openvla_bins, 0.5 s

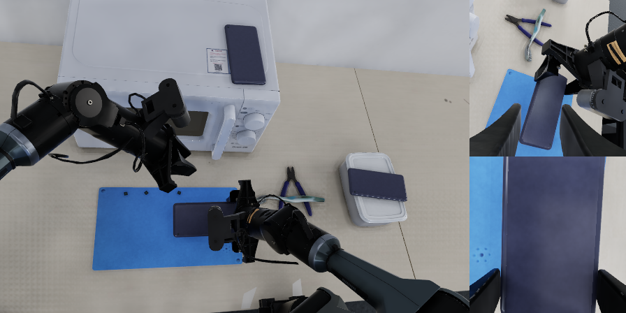R -4 136 814, -38 9 92, -4 -100 8, 74. L -86 9 653, 54 35 76, 31 76 -57, 30. Camera 867, 21 -42 -88

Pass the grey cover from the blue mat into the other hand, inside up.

131 103 105 190 131 87 84 128 128 128 128 128 128 82
